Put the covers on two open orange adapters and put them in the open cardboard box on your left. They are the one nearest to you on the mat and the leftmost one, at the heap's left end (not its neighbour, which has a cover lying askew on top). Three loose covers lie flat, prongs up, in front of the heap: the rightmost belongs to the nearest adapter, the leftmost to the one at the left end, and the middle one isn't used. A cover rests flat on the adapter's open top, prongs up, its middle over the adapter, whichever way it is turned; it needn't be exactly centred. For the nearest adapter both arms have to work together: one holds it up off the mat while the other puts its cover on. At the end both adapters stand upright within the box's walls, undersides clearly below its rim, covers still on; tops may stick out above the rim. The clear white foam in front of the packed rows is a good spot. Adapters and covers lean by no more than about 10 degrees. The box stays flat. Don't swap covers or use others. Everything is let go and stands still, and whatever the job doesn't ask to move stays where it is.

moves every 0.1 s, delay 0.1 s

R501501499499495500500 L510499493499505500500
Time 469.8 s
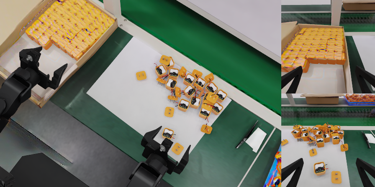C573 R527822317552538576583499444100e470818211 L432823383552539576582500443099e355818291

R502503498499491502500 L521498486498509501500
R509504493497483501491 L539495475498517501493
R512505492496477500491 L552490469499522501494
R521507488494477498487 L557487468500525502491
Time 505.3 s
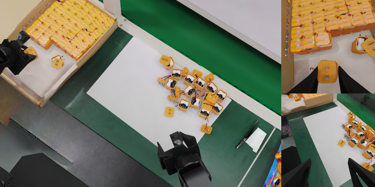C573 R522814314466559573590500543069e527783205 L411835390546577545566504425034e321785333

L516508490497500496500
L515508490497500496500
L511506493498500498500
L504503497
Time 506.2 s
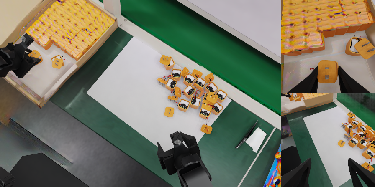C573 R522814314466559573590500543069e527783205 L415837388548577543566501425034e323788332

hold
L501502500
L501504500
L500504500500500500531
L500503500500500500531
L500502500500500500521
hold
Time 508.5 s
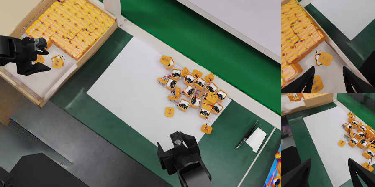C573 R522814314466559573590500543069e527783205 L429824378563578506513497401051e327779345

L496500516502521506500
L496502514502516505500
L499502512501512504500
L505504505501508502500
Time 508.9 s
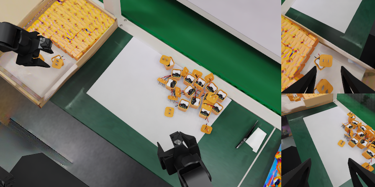C573 R522814314466559573590500543069e527783205 L429824380556582488480499402045e335774354

L512506503501504500500
L512506498
L509504499
L505500502
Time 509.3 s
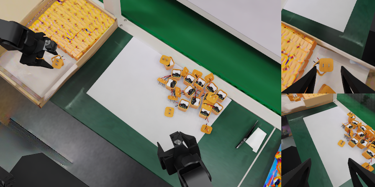C573 R522814314466559573590500543069e527783205 L432827380555582486476500403045e338774355

L502498503
L501497503
L501496503
L501496503
L501496503
L501497503
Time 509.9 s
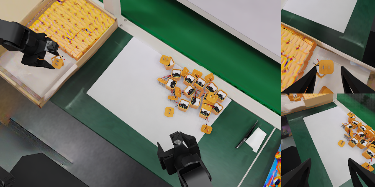C573 R522814314466559573590500543069e527783205 L433828380555582486476500403045e339775355

L500498502
hold
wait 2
L502505501500500500495
L504511502500500500495
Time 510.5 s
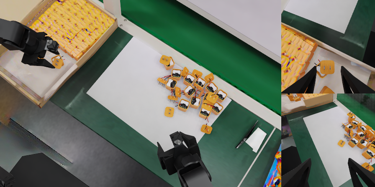C573 R522814314466559573590500543069e527783205 L433827380556582487476500403044e339775356

L505514502499500501492
L506513498498501500492
L505511499499501500492
L503510499500500500492
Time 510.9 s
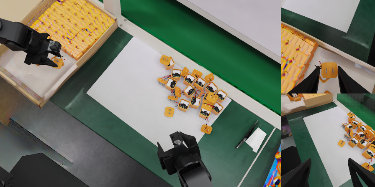C573 R522814314466559573590500543069e527783205 L434831381555582486476500403032e342776356

L502506499500500500492
L502503497499500500494
L501502497
L502502497
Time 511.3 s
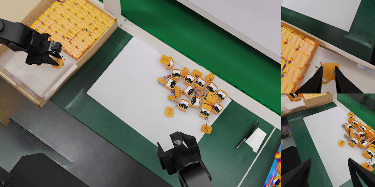C573 R522814314466559573590500543069e527783205 L435833382555582487476501403022e342777356

L502502497499500500495
L502502497499500500495
L501502497499500500492
L500501497499500500493
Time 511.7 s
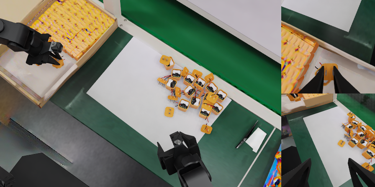C573 R522814314466559573590500543069e527783205 L435833381555582487476500403014e343777356

L500501498500500500494
L500500499500500500495
L500500499500501500495
L500499500500501500495
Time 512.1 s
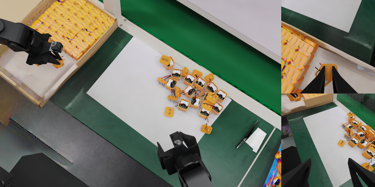C573 R522814314466559573590500543069e527783205 L435833381555582487476500403012e343777356

L499496502500500500506
L498492504
L496494509
L494497515
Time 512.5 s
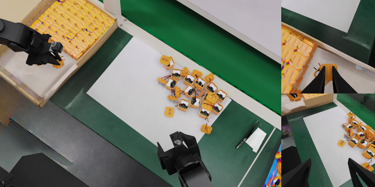C573 R522814314466559573590500543069e527783205 L435832381555582485475499403012e343777356

L494502515
L494506511
L496504505
L498502503
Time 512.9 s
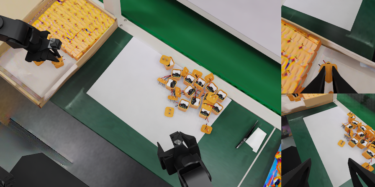C573 R522814314466559573590500543069e527783205 L434833384556582486476499403012e343776357

L498502503
L498502503
L498502503
L498502503
L498502502
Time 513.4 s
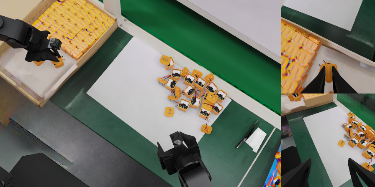C573 R522814314466559573590500543069e527783205 L434833384556582486476500403012e343776357

L498501501
L499501501
hold
L499500500
L499498500
L499498500500500500526
L500497500500500499526
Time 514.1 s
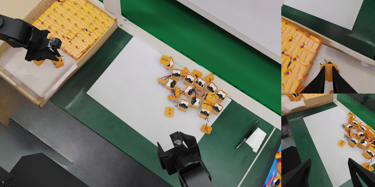C573 R522814314466559573590500543069e527783205 L434833385555582486476500403016e344776357

L500497499500500499518
L500497500
L501496500
L500496500
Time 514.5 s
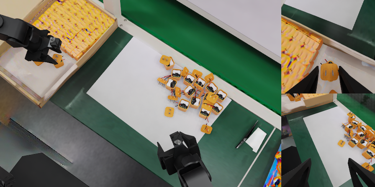C573 R522814314466559573590500543069e527783205 L434833385555582486476500403037e344776357

L500497500
L499492500500500500505
L498486501500500500505
L492482503501500499509
L486479507502500500507
L476472511502499501515
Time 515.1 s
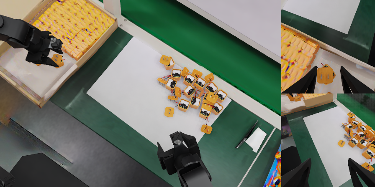C573 R522814314466559573590500543069e527783205 L436830381556581483474498403045e343775357

L463465519503498502512
L460466524504497502513
L466471522504497502507
L479482514503498501500
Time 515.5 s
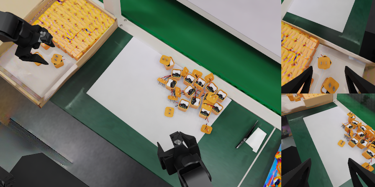C573 R522814314466559573590500543069e527783205 L429821383556581482474497404061e337770357

L484488512503498501500
L485492512503498501500
L485492512503498501500
L485493513503497501500
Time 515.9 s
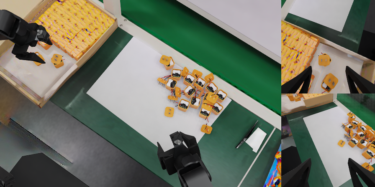C573 R522814314466559573590500543069e527783205 L428819383556581482473497404063e336768358

L485492513503497501500
L487495510502498502500
L494498505
L500498502
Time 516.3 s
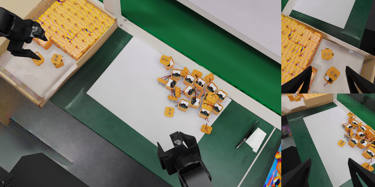C573 R522814314466559573590500543069e527783205 L424817386555582485475499403063e334767357

hold
hold
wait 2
L497501500500495499500
L495502500500490499500
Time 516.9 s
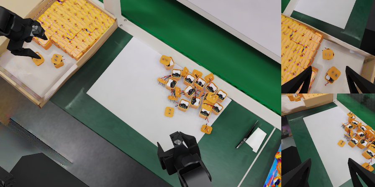C573 R522814314466559573590500543069e527783205 L425816387556582487477500403063e333767357

L490505496500485499505
L487510492499480498505
L486509490499478497506
L486507490500477498500
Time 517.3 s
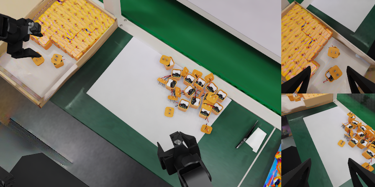C573 R522814314466559573590500543069e527783205 L422818389559580502504500400067e327768352

L487505491501477498505
L489505490501477497500
L490506490501479497500
L492505490501481498500
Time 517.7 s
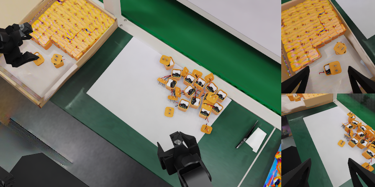C573 R522814314466559573590500543069e527783205 L416820389556579525540500408072e319771344

L498505489500485497500
L504505488500489496500
L509511489499493497500
L516516488498497496500
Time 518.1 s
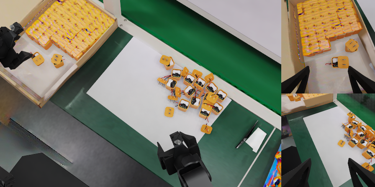C573 R522814314466559573590500543069e527783205 L409821390548578540560504420072e316773339

L519517488497499495500
L516519489497500497500
L512517491497500498500
L512514489496500497500
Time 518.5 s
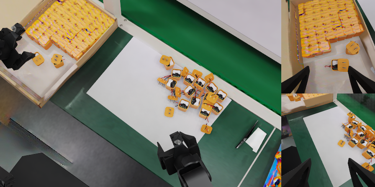C573 R522814314466559573590500543069e527783205 L411822391549576542562504421072e317776338

L514512487496500497500e509518492
L514512487496500497500e509518492
L514512487496501497500
L511510489497500497500
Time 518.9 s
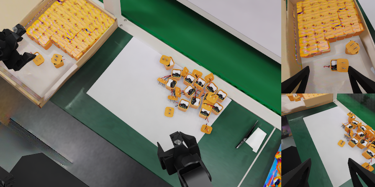C573 R522814314466559573590500543069e527783205 L412824389550577541561503421072e318778338

L507507493
L504504496
L503501499
hold
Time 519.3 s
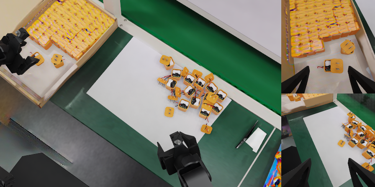C573 R522814314466559573590500543069e527783205 L414826387551577539561500421072e319780336

hold
hold
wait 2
L502506500500500500508
L504512500500500500508
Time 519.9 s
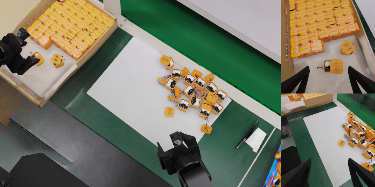C573 R522814314466559573590500543069e527783205 L414826388551577540561500421073e319781336

L504517499499500500506
L504518499
L503519498
L503519497
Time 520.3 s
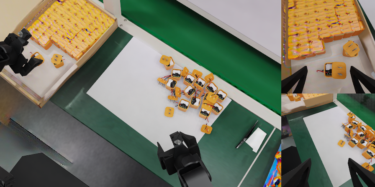C573 R522814314466559573590500543069e527783205 L415831389551576541562500422080e321783336

L503516497
L502513497
L501509497
L501505496
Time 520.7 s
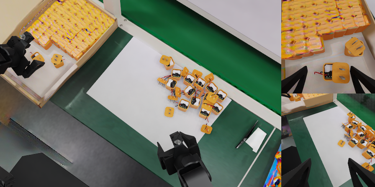C573 R522814314466559573590500543069e527783205 L415835389551576540563500422080e322785335

L502503496500501501495
L502502497500501501495
L503502496499502500492
L503502495499502500492
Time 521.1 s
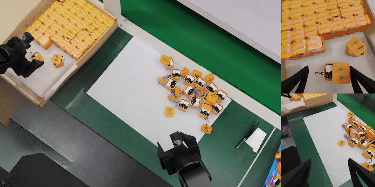C573 R522814314466559573590500543069e527783205 L415836389550576541562501422074e323785335

L501502497499501501492
L500501499500500500492
L501500500500500500492
L500500500500500500492
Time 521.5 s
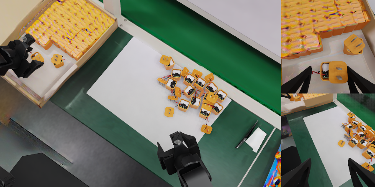C573 R522814314466559573590500543069e527783205 L415837388550577540561500421061e323785335

L500499500500500500492
L500499500500500500492
L500499500500500500492
L500499500500500500492
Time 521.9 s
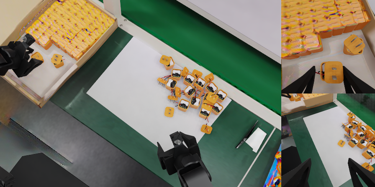C573 R522814314466559573590500543069e527783205 L415837388550577540561500421048e323785335

L500499500500500500492
L500499500500500500493
hold
hold
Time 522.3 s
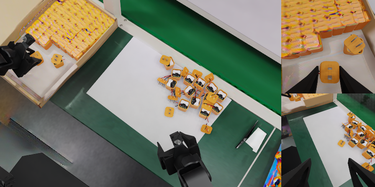C573 R522814314466559573590500543069e527783205 L415837388550577540562500421037e323785335

hold
hold
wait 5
L500499500500500500524
L500500500500500500524
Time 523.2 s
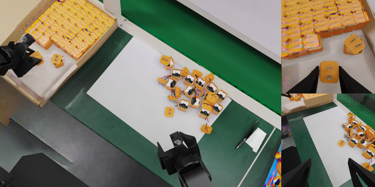C573 R522814314466559573590500543069e527783205 L415837388550577539562500421040e323785335

L500500501500500500515
hold
hold
hold
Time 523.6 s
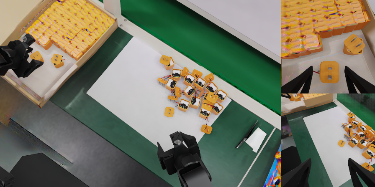C573 R522814314466559573590500543069e527783205 L415837388550577539562500421059e323785335

hold
L498493500
L497485498
L494468497
L489457496
L484452501504500500505
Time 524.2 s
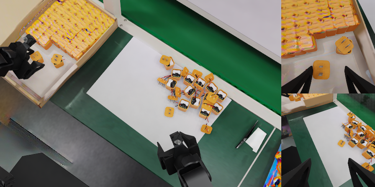C573 R522814314466559573590500543069e527783205 L418831384552578536561496421059e322784335

L477456505505500502505
L480475504503500503500
L485489504503500503500
L487497506502499503500
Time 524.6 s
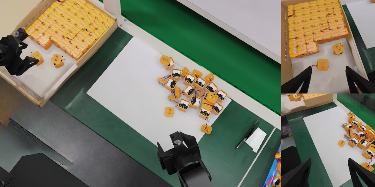C573 R522814314466559573590500543069e527783205 L416819383554576537560497420063e318780336

L486498506502499503500
L487498507502499503500
L487498506502499503500
L489497506502499502500
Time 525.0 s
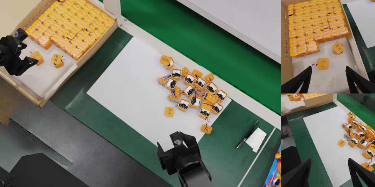C573 R522814314466559573590500543069e527783205 L415819383553576538561497420063e318779336

L493497504
L497499502
hold
hold
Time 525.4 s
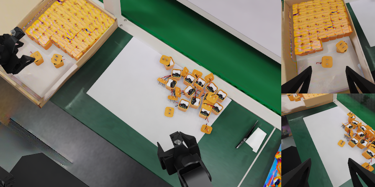C573 R522814314466559573590500543069e527783205 L413818384551577539561499421063e316778336

hold
hold
hold
hold
